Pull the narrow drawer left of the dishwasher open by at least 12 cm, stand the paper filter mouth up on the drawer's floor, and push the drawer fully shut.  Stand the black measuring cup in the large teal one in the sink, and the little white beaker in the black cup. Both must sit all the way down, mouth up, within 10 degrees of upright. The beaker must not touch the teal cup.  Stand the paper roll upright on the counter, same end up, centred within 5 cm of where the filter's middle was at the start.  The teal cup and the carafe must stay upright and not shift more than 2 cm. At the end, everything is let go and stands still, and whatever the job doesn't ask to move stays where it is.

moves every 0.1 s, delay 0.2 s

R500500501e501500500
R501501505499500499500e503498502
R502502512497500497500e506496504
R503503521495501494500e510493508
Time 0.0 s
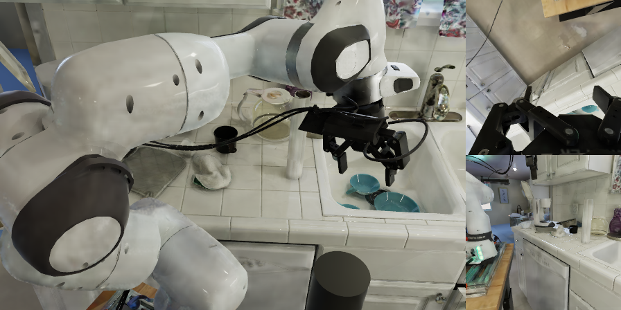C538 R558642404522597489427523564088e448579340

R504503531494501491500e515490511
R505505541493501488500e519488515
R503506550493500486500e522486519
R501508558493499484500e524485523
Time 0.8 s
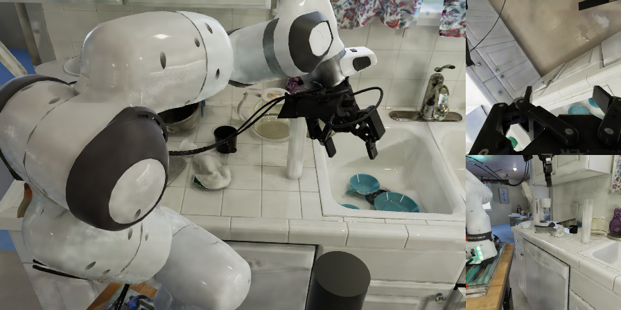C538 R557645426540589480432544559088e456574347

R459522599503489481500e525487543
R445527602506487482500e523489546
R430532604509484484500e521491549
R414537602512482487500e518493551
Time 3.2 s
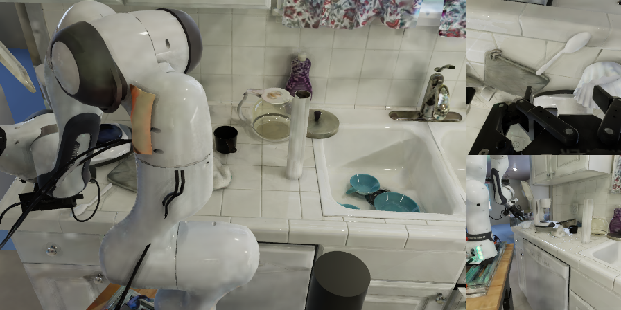C538 R393707476514580558401516502088e461574400

R451509463496494511500e492508514
R466505477497496508500e495506511
R479501490499498506500e498504507
R487499498500500504500
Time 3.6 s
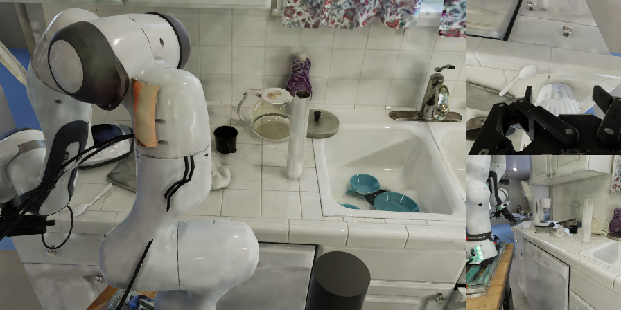C538 R375711461500584555400504494088e458577404

R491498501500500503500
R492497501
R493497501
R494497501
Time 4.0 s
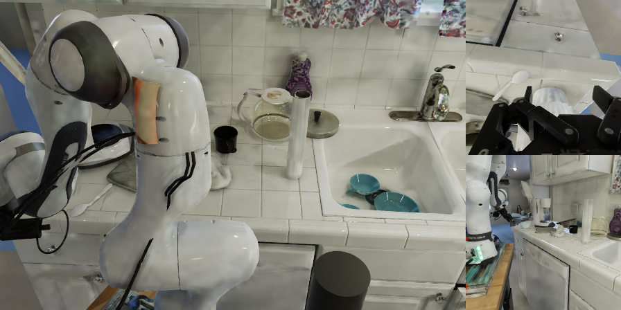C538 R372712459498584554400502493088e458577405

R495498501
R496499501
R498499500
hold
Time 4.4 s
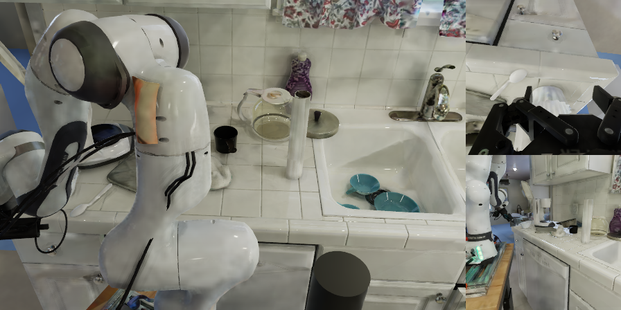C538 R371711459496584554400501493088e457578405

hold
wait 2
R500515501500500500492
R499530501499500500492
R499544502498500499493
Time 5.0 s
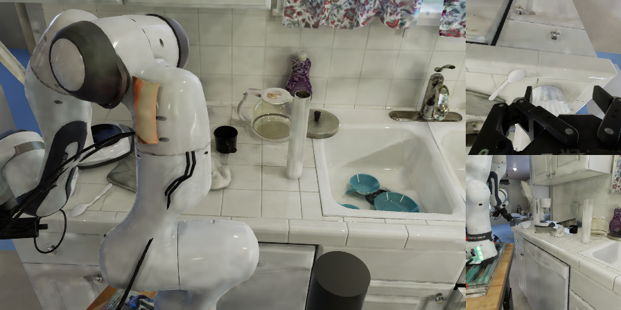C538 R371711459496584554400500492087e457578406

R499553503497501498491
R497557505497501498491
R495556505498501498492
R495556505498501498491
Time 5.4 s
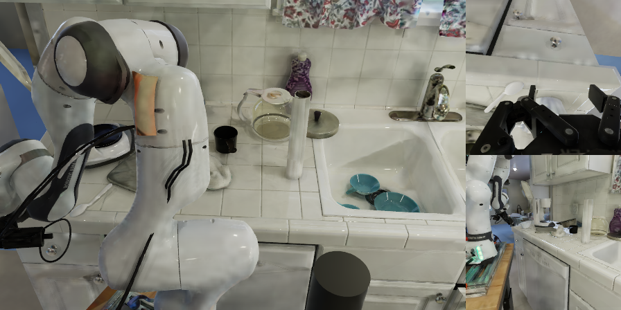C538 R371721459494585553400499491075e456583414

R495556505499502498491
R495555505499502498493
R495555508499501498495
R495555511500501498495
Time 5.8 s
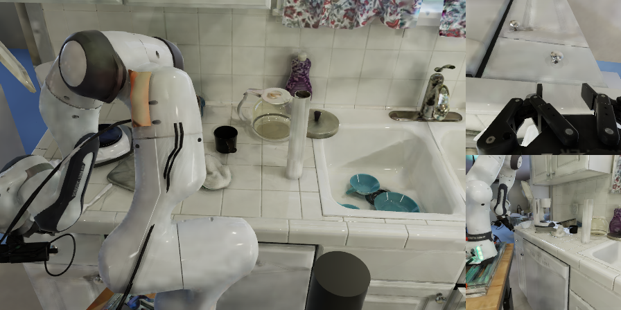C538 R370736460495586551400499492061e452594425

R496554513500501498495
R497540511
R497535513
R498530515
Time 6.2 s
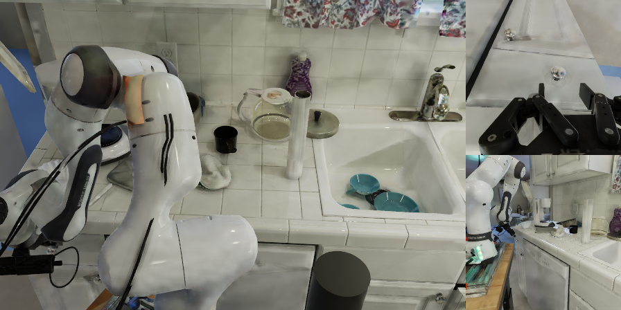C538 R369750461495587549400499492056e448604433

R499527517
R500525515
R500522513
R500519510
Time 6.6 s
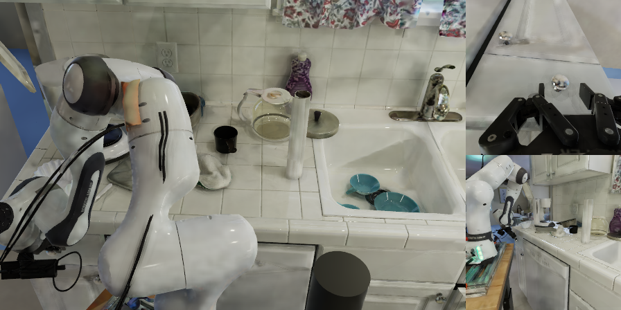C538 R368758465495587548400499492056e447612437

R500516509
R500514508
R501513508
R501513508
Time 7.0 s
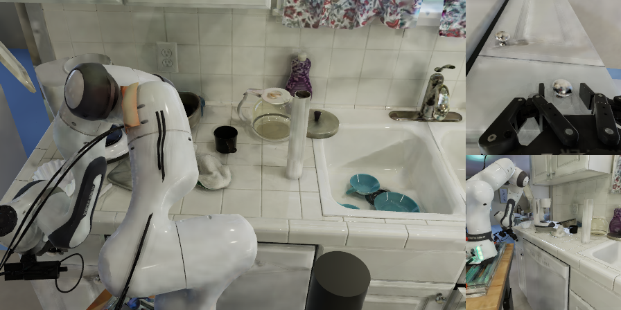C538 R368763467495587548400499493056e446616439

R502513508
R502511506
R502508504
R502506504
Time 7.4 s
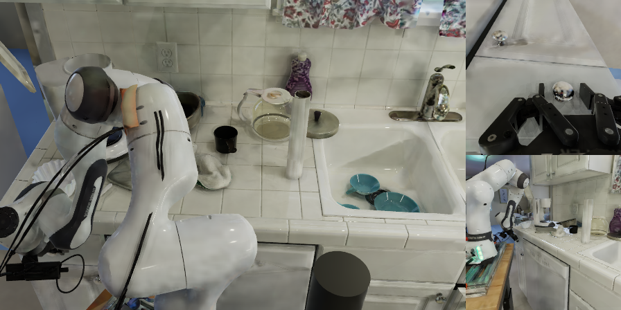C538 R367765469495587548400498493056e445618440

R502504504
R503503504502499498460
R503503503502499498460
R503503504502499498460
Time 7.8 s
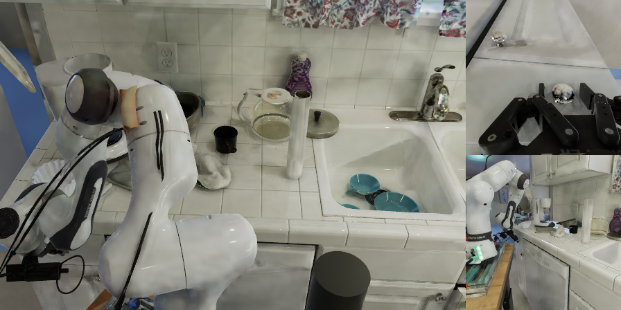C538 R367766469495587548400498493055e445620441

R502501504502500499460
R501500504501500499465
R504499504501501499468
R504499504501501499468
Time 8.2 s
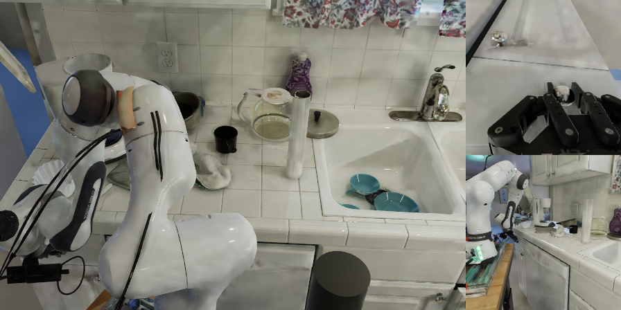C538 R367767469496587549400500492032e444620440

R504499504501501499468
R504499504
R504499504
R504499504
R504499504
R504499504
R504499504
R504499504
R504499504
R504499504
R504499504
R504499504
R504499504
R503499491
R502499479
R502499464
R501500449
R501500436
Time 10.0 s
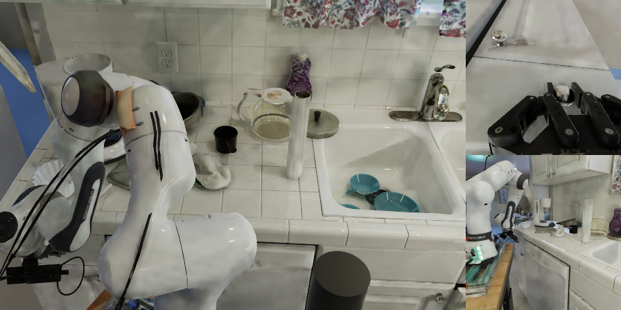C538 R367767468496586550400500492032e443620440

R500500428
R500500426497500501490
R500500426496500501490
R500500427496500501490
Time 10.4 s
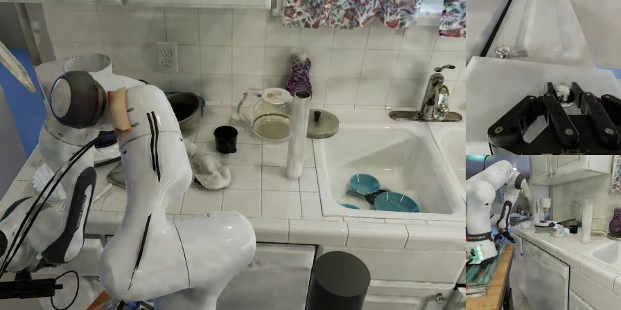C538 R366767459498585553400502493032e439618437

R500500428496500501490
R500500431495500501490
R501500443495500501490
R501500448495500500490
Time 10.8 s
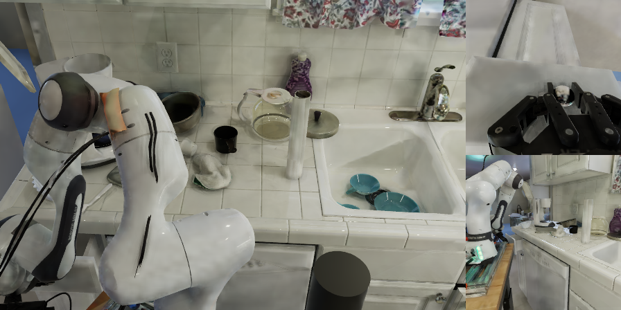C538 R365767442497584553400501492032e434617434

R501500454495501500490e497504499
R501500457495501500490e498505501
R502500460495501500490
R502500463495501500490
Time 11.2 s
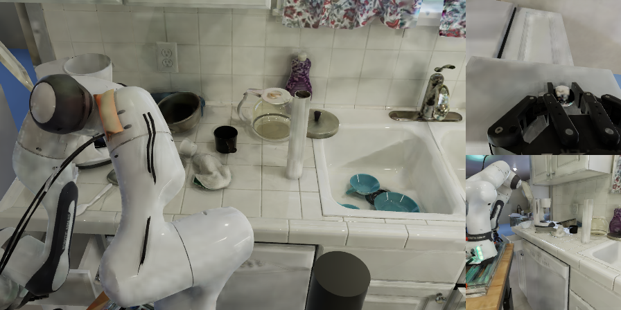C538 R365767432496585553400500492032e431617432

R502500466496501500490
R502500468496501499490
R502500469496501499490e501508505
R502500469496501499490e502509506
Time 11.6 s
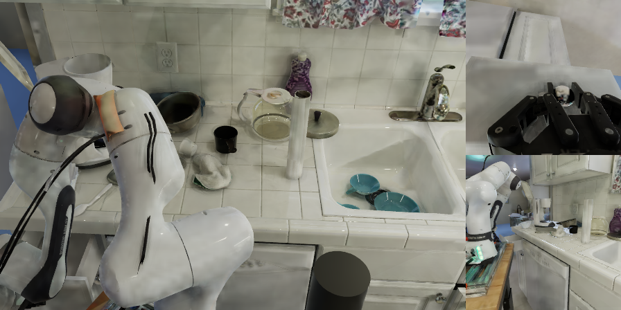C538 R364767427496585553400500492032e430618432

R502500470496501499490
R502500474495501499490
R502500478495501499490
R503500481495501499490
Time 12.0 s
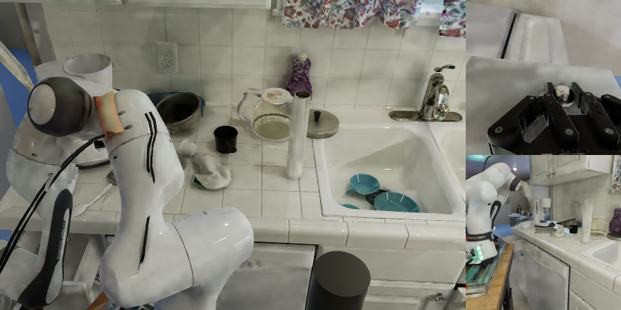C538 R364767424496584553400500492032e430619432

R503500482495501499490
R503500482495501499490
R503500482495501499490
R503500482495501499490
R503500484495501499490
R503500486496501499490
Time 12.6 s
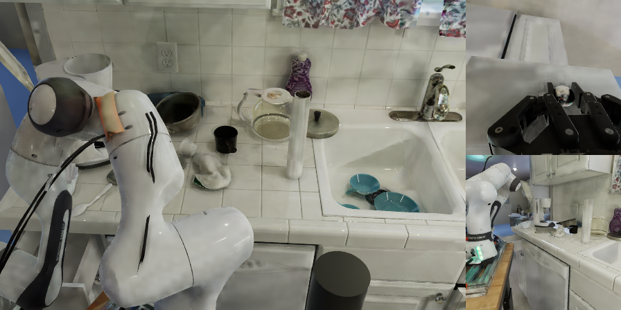C538 R364767422496585553400500492032e430620432

R503500488496501499490
R503500488496501499490
R503500488496501499521
R503500488496501499521
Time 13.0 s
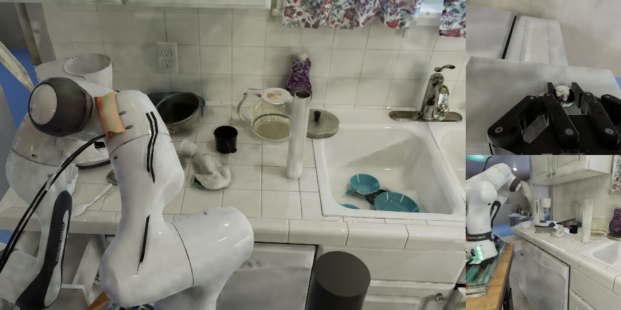C538 R364767422496585553400500492032e430620432

R503500488496501499521
R503499490496501499513
R504498497498501499505
R504497501
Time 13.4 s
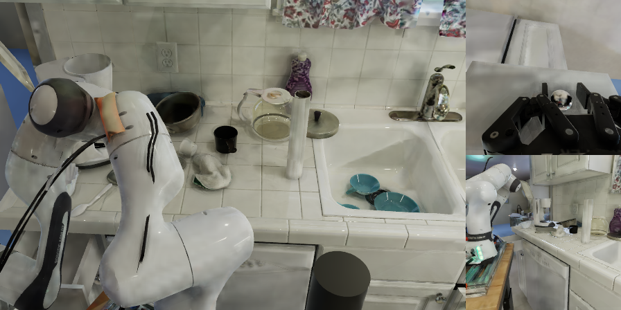C538 R364767419496586551400500492050e429621432

R504497503
R503498502
R502498501
R500498501
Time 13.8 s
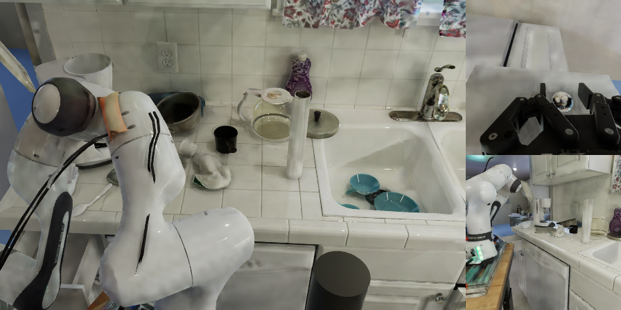C538 R364767418497587550400500494052e430621433

R499498501
R499498501
R499476496
R499455491
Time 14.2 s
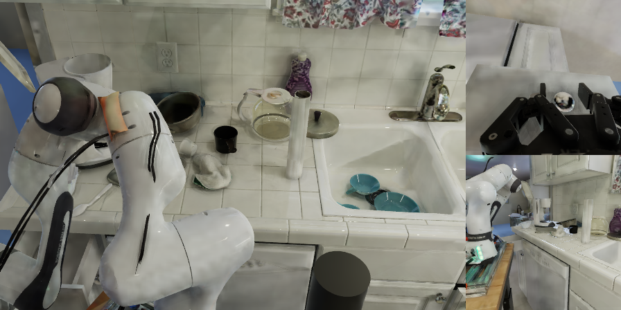C538 R365767418497587549400501493052e431621433

R500435495498500500500
R502424504497499500500
R507422519494499501500
R510425529492499501500
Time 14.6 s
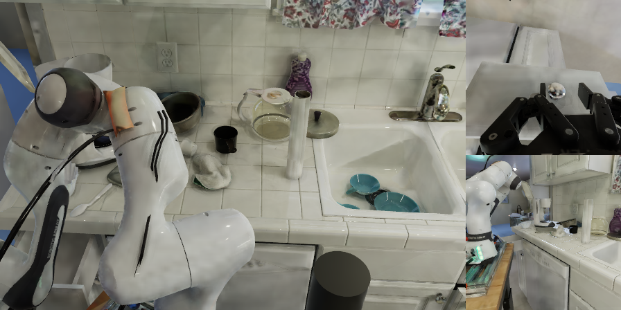C538 R363757414498588547400501493052e435614432

R517433541490499503500
R521440549489499504500
R523454550490499505500
R523464548491500506500
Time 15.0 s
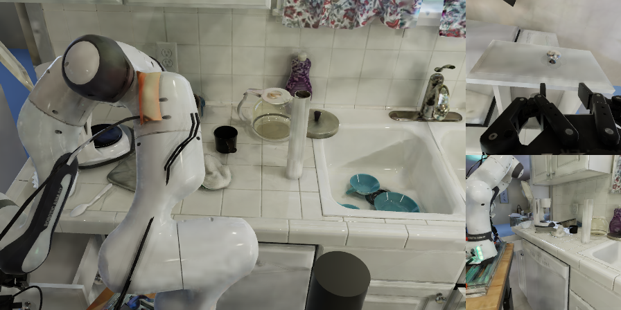C538 R364736421496593537400499493052e451599430

R520472543492500506500
R517475540492500506500
R515475540492500506500
R514475541492500506500
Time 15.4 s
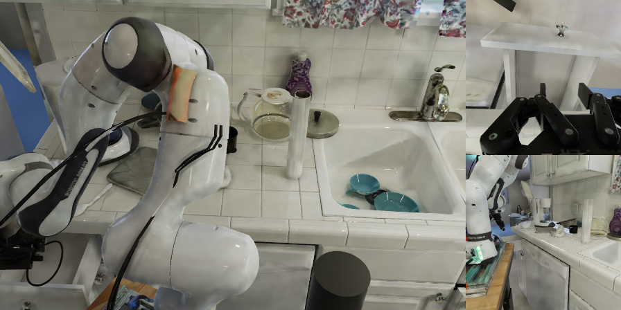C538 R371725435491596526400493494052e469591428

R513476543492500505500
R512478544492500505500
R509479544492500506500
R505481547493500506500
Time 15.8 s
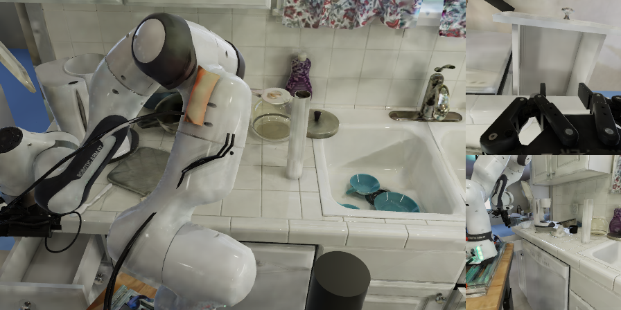C538 R377719447488598518401488495052e482590427

R503483550493500506500
R502485551493500505500
R503487552494500504493
R503489553494500503493e517525517
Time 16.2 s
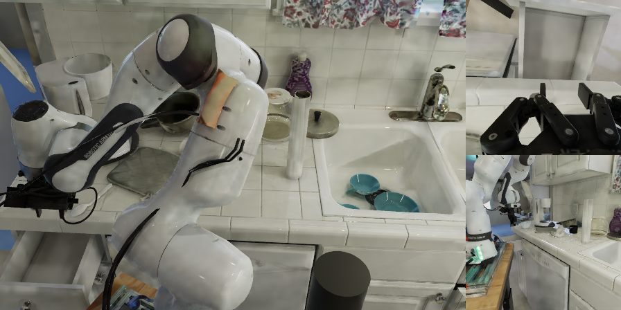C538 R382715459484598511401484495052e491593427

R503491553495500502495e513525518
R504493555495500501500
R505496557495500500500
R505499554495501500500
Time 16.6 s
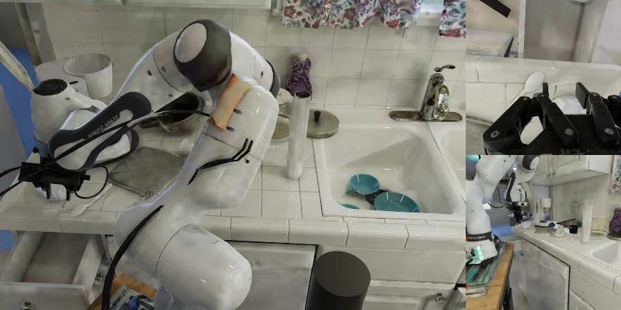C538 R384712472481598506402481495045e496598430

R503501543496501499500
R501503537496501499493
R501504533497500499493
R501503532497501499495
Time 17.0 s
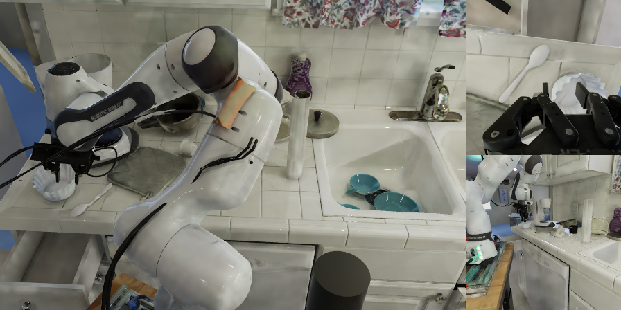C538 R386710485480598503402480495045e498602433

R502504530498501498500
R503504527498501498500
R503505524498501498500
R503505522498501498500
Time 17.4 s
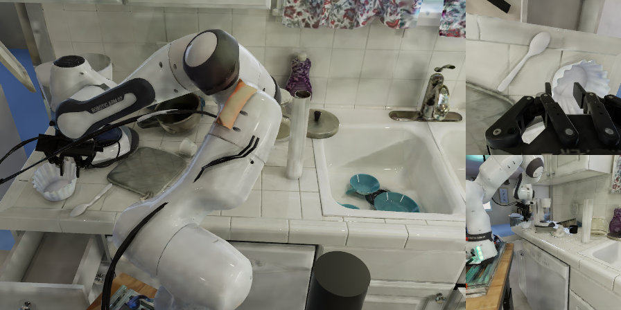C538 R386709491479598501402479495038e498606436

R504505521498501498500
R504505521498501498500
R504505520498502498500
R503506517498502498500
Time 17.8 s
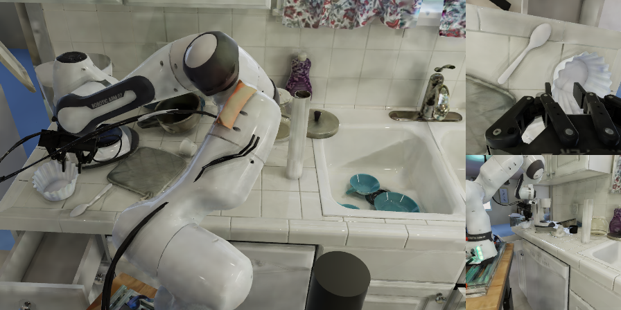C538 R387709494479598500402479494038e498607437

R503506514498502498500
R503507512499501498500
R504507511499501497500
R504507511499501497500
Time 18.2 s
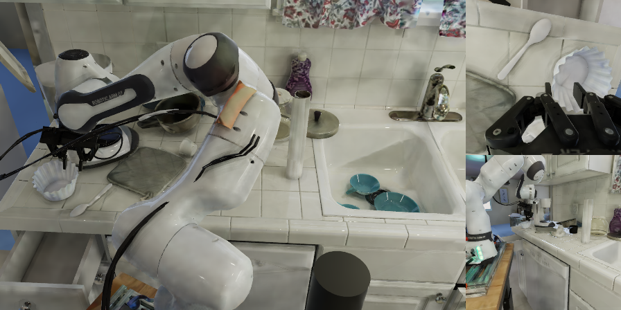C538 R387708496479598500402479495038e498608437

R504506511499502497500
R503505510
R501503506
R501502503
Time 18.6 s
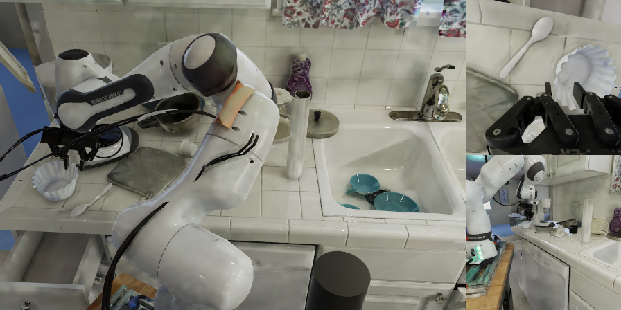C538 R387709498480598499402480495038e497609438

hold
hold
hold
hold
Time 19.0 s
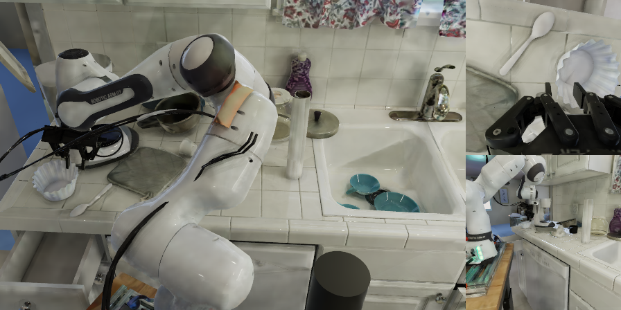C538 R388710499481598499402481496038e496610439

R498512495
R496525492
R493536492
R490541494
R490531498
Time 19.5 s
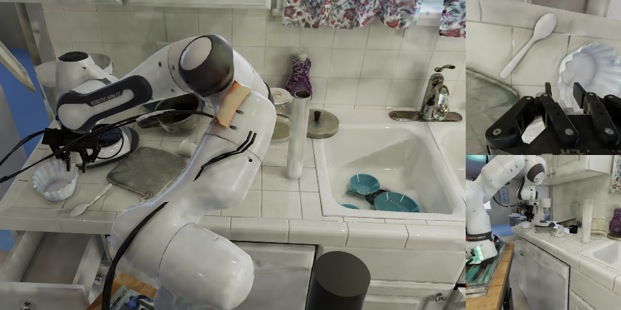C538 R388714498482598498402482496038e495611440

R491518501502501502500
R493506504503502503500
R494500505503502502500
R495499505503502502500
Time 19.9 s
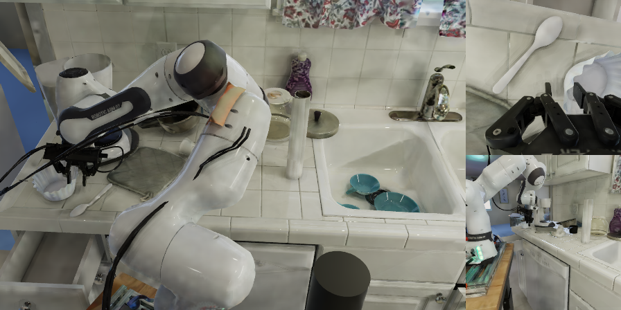C538 R387723496483598496402483495038e493614442

R495500504503502502462
R496500502503502502462
R497501500502502501465
R499501498500501500474
